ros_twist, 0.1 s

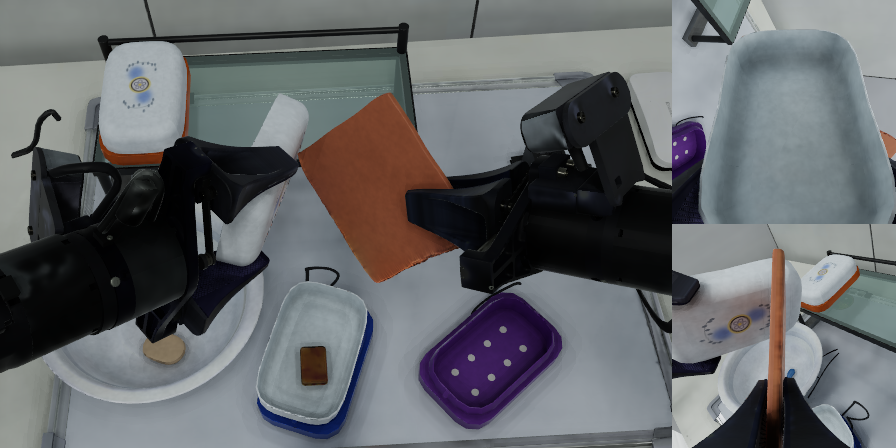R 282 -63 294, 48 78 -41, 68 -62 -38, 5. L 280 51 294, 57 -71 -40, 28 -28 92, 77. Camera 2 7 729, 52 -2 -85, -5 -100 -1

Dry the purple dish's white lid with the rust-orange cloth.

right_twist: {linear: {x: 0.031, y: -0.006, z: -0.008}, angular: {x: 0.00, y: 0.00, z: 0.00}}
right_gripper: {position: 0.000}
left_twist: {linear: {x: 0.000, y: 0.000, z: 0.000}, angular: {x: 0.00, y: 0.00, z: 0.00}}
left_gripper: {position: 0.066}
